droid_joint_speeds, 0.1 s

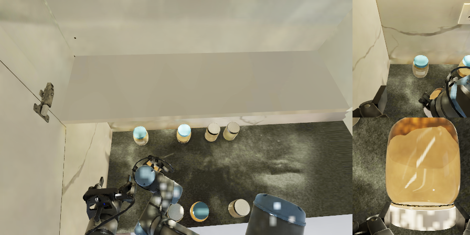R joints -31 -108 -112 -39 81 -264, 449 136 92, 23 9 -97, -60 -77 -21, 76. L joints -64 -35 -135 -45 69 14, 371 203 419, 84 1 -55, 1 -100 0, 87. Camera 194 27 1109, 51 -7 -86, -7 -100 3

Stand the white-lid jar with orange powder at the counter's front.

[-0.70, 0.13, 0.16, -0.30, 1.05, -0.36, 0.34, 0.00, 0.00, 0.00, 0.00, 0.00, 0.00, 0.01]
